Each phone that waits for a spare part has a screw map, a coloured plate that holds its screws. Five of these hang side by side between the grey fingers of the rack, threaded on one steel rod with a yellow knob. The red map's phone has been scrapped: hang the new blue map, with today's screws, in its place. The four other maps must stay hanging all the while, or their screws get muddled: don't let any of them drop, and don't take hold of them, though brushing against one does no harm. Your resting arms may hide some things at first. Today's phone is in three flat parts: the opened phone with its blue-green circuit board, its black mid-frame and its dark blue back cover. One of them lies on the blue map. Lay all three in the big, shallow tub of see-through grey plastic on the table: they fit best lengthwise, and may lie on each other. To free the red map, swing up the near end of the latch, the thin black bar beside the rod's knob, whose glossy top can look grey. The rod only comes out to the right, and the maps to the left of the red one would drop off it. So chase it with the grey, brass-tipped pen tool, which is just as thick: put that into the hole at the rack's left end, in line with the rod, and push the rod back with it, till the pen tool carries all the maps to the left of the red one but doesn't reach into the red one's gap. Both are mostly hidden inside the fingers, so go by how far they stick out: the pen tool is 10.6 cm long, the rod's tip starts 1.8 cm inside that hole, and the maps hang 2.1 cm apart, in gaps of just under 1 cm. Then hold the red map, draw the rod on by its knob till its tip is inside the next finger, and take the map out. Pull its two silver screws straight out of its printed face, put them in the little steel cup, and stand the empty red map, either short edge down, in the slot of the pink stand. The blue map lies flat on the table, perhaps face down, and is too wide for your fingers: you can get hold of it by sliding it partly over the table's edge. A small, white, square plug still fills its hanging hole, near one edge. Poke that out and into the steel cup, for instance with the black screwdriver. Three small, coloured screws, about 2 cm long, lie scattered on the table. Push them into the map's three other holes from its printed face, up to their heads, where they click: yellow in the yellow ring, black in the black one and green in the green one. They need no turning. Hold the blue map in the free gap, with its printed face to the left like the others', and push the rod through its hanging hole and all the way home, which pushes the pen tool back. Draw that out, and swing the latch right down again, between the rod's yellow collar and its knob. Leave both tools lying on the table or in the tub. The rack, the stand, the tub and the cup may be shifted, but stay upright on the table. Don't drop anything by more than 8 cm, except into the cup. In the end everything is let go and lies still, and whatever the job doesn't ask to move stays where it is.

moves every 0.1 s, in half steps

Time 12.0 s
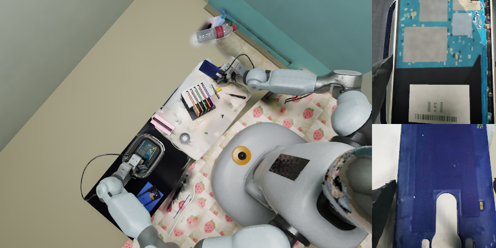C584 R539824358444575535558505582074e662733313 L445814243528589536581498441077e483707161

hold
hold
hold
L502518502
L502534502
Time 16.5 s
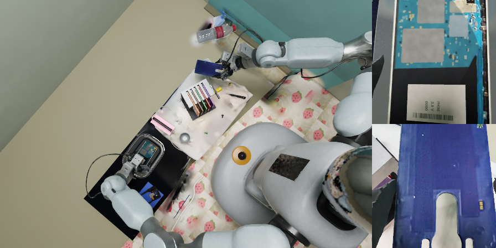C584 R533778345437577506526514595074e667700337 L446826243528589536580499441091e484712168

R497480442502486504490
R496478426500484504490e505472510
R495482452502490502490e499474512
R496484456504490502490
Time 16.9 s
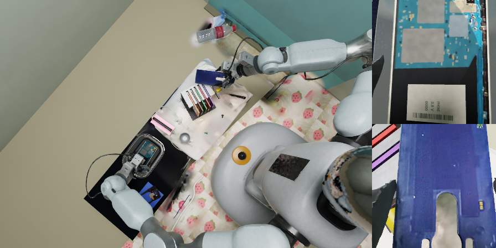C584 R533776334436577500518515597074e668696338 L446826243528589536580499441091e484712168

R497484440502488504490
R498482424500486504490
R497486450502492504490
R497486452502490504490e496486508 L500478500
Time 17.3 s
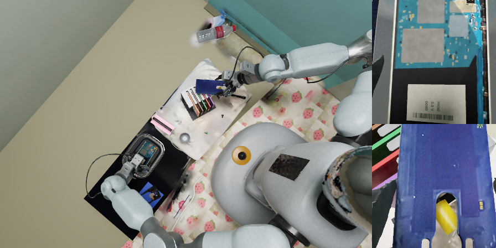C584 R534775322436576495511515598074e668696338 L446826243528589536581498441091e484712167

R497486440502488504490e492486508 L500458500
R496482428502486504490 L498444504
R495484450502490504490 L501460510
R495484450500490504490 L517462511500504500500
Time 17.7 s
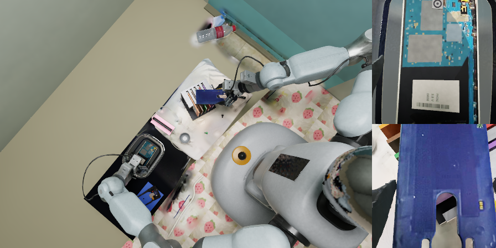C584 R534773310436576490503515599074e667695339 L446818242528589536581498441091e483708161

R497484440502488502490 L534458508498506500500
R498482424500486504490 L543448512500508500500
R495484448500492504490e488494509 L533464510500508500500
R493492450502490504490e481498511 L543474512500510502500
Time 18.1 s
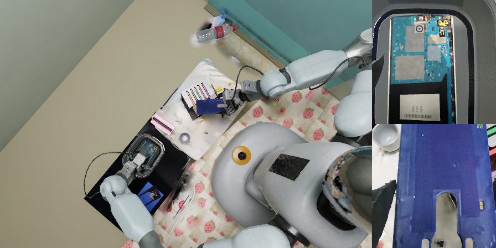C584 R535772298436576485495515599074e665697340 L452810243529589534578498438091e484704155

R489492441504486504490 L559478511498510502500
R490492424500484504490 L573476514498512502500
R491490450500488504490 L553486511500510500500
R484504457502486504490 L553486509500510500500
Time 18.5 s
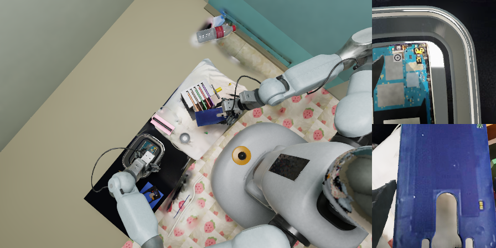C584 R534773286437575479485515598074e660701340 L463806245530590531575499433091e484701151

R473516451504482506490e455522511 L560482505498510500500
R471524440502480504490e443526513 L575478510498514500500
R480516467504488504490 L551486509500510500500
R474522473504488504490 L550486507500510502500e507502488
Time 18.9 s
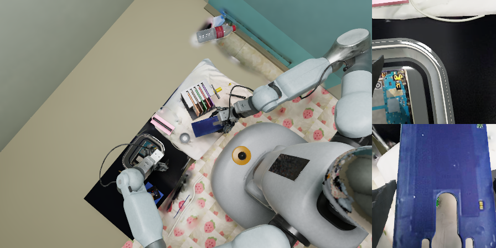C584 R530778276439575473473513596074e652706342 L473803246531591528570498428091e485699148

R464534470504482504490 L558482505498510502500e509500485
R458544462504480504490e429520512 L575474512498512500500
R471530482504488502490e445500515 L549482509498508500500
R473530481506486504490 L548484507498510502500
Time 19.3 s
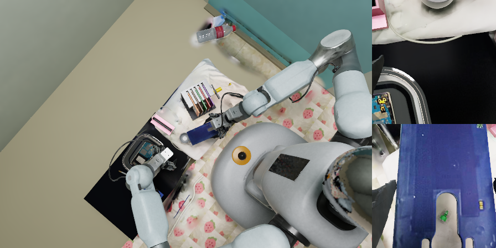C584 R525785270442575467462511592074e641710343 L484800247531592525566498425091e486699146

R462536472506482504490 L558480507498512502500
R462542464504482504490 L569474512500512500500
R469528482504488504490e444500507 L548482507500508500500
R475524487504490502490e449490511 L534494506500506502500
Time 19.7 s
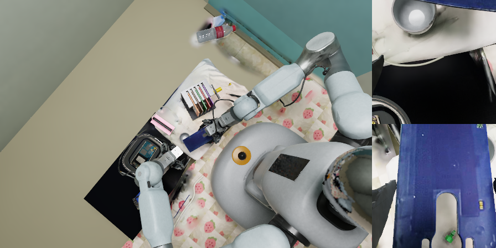C584 R520793263446575462452509587074e630713343 L494796249532592522561498421091e486698145

R473520489504490504490 L524502505498504502500
R475520485502490504490 L524504505
R479516489502492504490 L522504507500504498500
R480510493502494504490e466490506 L520504505
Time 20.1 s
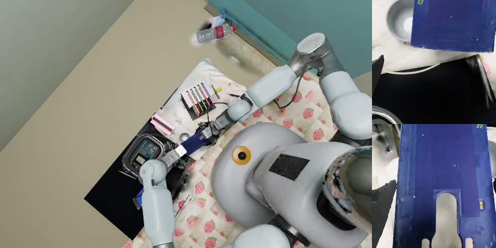C584 R517797260448575460446507584074e623713343 L498797250532592521560498420091e486699146

R484508495e466486508 L516504503
R486506499504496504490 L514504503500504500500
R488504497502496504490 L514504503
R486504497502496504490 L514504503
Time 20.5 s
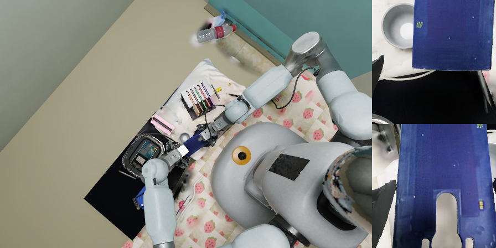C584 R516800258449575459443506582074e618712343 L500797250532592521558498419091e486699146

R484504497502496502490 L514504503
R488500499e476486505 L512502501
R490496503e484484507 L508502502
R492496506 L504502500
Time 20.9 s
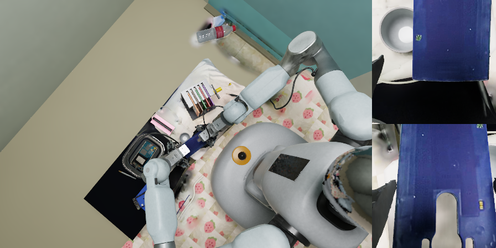C584 R515801257450576458442506581074e615711344 L501797250532592521558498419091e486700146

R492494504
R492492504
R492492502
R492492502
R492494502
R492494502
R492494504
R492492504
R494492502
R494492502
R494494502
R494494502
R494492502
R494492502
R494492502
R494492502
R494492502
R494494502
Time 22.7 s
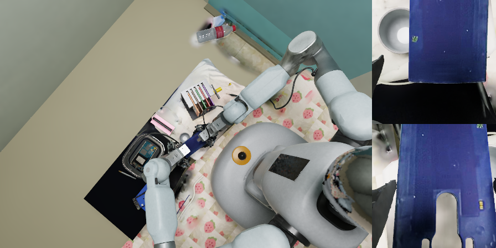C584 R515800258449576459442506581074e615711344 L501797250532592521558498419091e486700146

R496496502
R496498502
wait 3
L506512504
L510520505
L512522501
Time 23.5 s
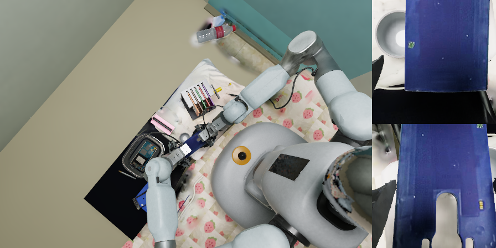C584 R514800258449575459442505581074e615711344 L503800251532592521558498418091e486701147

L508518502
L506516502
L506514502
L506514502
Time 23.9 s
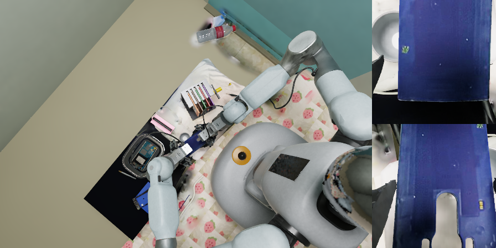C584 R514800258449575459442505581074e615711344 L504803252532592521558498419091e486703148

L506514502
L504510500
L502504500
hold
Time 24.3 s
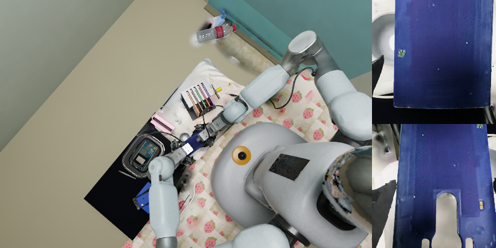C584 R514800258449575459442505581074e615711344 L505805252532592521558498419091e486703149

L500500500498500500460
L500500500498500500460
L498500500500500502460
L498498500500500502460
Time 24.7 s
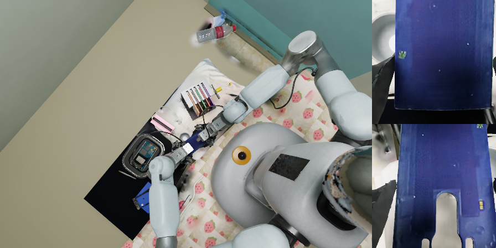C584 R514800258449575459442505581074e615711344 L505805252532592520558498418073e486704149

L500498500500500500460
L500498498500500500460
hold
R500498498500500500519
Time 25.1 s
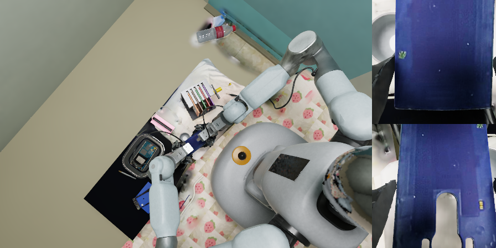C584 R514800258449575459442505581074e615711344 L505805252532593520558498418073e486704149

R500498498500500500519
R500500500500500500517
R502500498500498500507
R510482503e501474514
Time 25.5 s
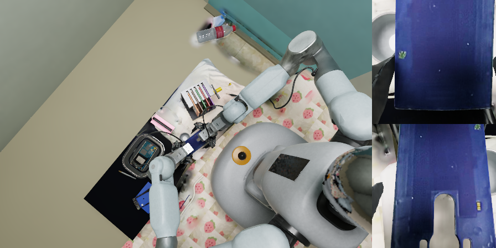C584 R514799258449575459442505581091e616710344 L505805252532593520558498418073e486703149

R519462511e511462521
R532456528498506506500 L494500496
R542460540497514512500 L487500491
R544474536497514510500 L483500489
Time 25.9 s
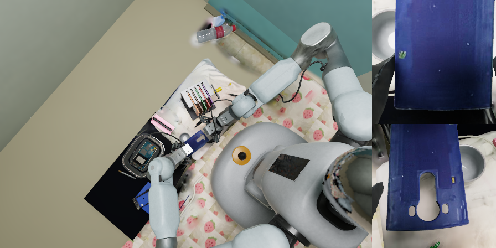C584 R518791265441571462447503585091e625703348 L504805251532592520558498418073e487703148

R546480534495514512500 L459504484500494500490
R546482544495518518500 L437504481500490500490
R546494538497516512500 L437506481498490502490
R544496532495516510460 L437506483498490502490
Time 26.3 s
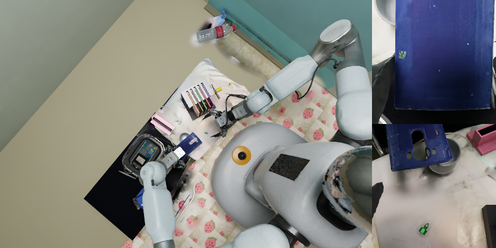C584 R525787274429563467458500591088e641699348 L495806247531593521562497421073e487701146

R540488538493518516460 L431506484500488500490
R546496540495516512460 L427506482500486502490
R546496538495516512460 L427506484500486502490
R542490542495520514460 L427506486500486502490
